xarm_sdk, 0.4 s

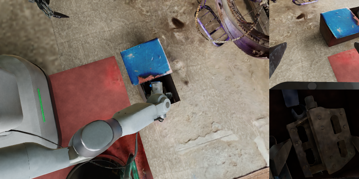R 611 -81 13, 22 23 -95, 96 -19 18, 92. L 303 330 389, 80 -21 -56, -26 -97 0, 101. Camera 429 -201 1110, 5 17 -98, 96 -27 0
right.set_servo_cartesian([611.0, -81.2, 13.0, 169.1, -15.2, 81.7])
right.set_gripper_position(770)
left.set_servo_cartesian([303.4, 330.5, 389.3, 179.7, -55.9, -14.7])
left.set_gripper_position(850)

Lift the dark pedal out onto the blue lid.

right.set_servo_cartesian([610.2, -83.8, 63.0, 169.1, -15.0, 81.6])
right.set_gripper_position(434)
